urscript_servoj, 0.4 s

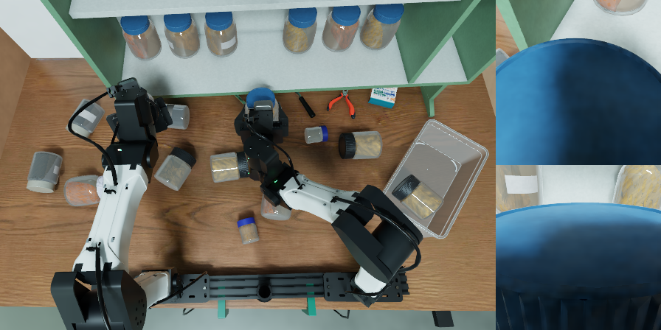R joints 45 108 57 41 46 1, 433 6 224, 99 -4 -10, -3 -99 10, 83. L joints 0 82 63 -20 -17 -12, 415 307 254, 75 31 -58, 38 -93 -1, 84. Camera 22 34 916, 35 1 -94, -1 -100 -2
servoj([0.7889, 1.8817, 0.9926, 0.7203, 0.8038, 0.0165]) # right
rq_move(26) # right
servoj([0.0019, 1.4255, 1.1009, -0.3413, -0.2997, -0.2138]) # left
rq_move(22) # left

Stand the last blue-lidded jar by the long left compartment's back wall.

servoj([0.7801, 1.8379, 1.0348, 0.7091, 0.7935, 0.0085]) # right
rq_move(67) # right
servoj([0.0075, 1.4122, 1.1754, -0.3484, -0.2905, -0.1833]) # left
rq_move(65) # left
